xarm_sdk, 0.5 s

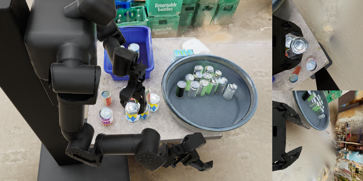R 488 -321 206, 79 23 -57, 28 -96 -1, 95. L 184 -50 139, -15 -23 -96, -83 56 -1, 72. Camera 136 -694 1222, 6 58 -81, 99 -11 0
right.set_servo_cartesian([488.0, -321.2, 206.2, -178.8, -55.3, 15.0])
right.set_gripper_position(850)
left.set_servo_cartesian([184.3, -50.0, 138.8, -179.7, -16.3, -124.5])
left.set_gripper_position(647)

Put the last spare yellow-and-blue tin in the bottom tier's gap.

left.set_servo_cartesian([182.8, -46.7, 66.6, -180.2, -16.1, -124.2])
left.set_gripper_position(554)
